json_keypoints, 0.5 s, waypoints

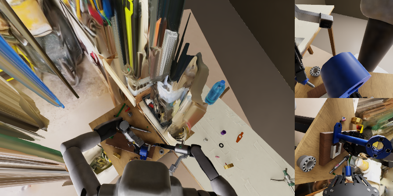R 301 -45 51, 22 87 -43, -3 45 89, 13. L 248 34 -1, -54 -56 -63, -73 69 1, 19. Camera 37 12 1202, 47 2 -88, 5 -100 1
{"right": {"points": [273.7, -150.1, 102.7, 301.0, -52.7, 35.9, 300.0, -37.8, 65.6]}, "left": {"points": [312.8, 101.4, 74.9, 234.1, 47.5, -0.5, 262.7, 20.5, -0.8]}}

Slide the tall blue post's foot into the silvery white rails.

{"right": {"points": [273.7, -149.9, 102.8, 300.9, -49.7, 41.9, 300.4, -40.7, 59.8]}, "left": {"points": [316.6, 101.9, 75.5, 245.6, 41.4, -0.6, 260.2, 27.8, -0.8]}}
